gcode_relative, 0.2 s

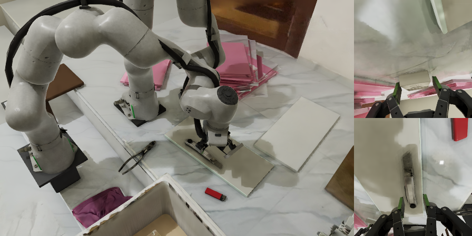R 395 241 82, -25 6 -97, 8 -99 -8, 46. L 65 462 18, -60 23 -77, -36 -93 0, 74. Camera 879 -331 970, -54 47 -70, 66 75 0

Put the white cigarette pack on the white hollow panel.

T1 G91 G1 X25.1 Y-14.5 Z0.3 A-0.3 B-2.6 C2.5 S45.7
T2 G91 G1 X0.7 Y1.0 Z1.8 A0.2 B-0.1 C-0.1 S74.3
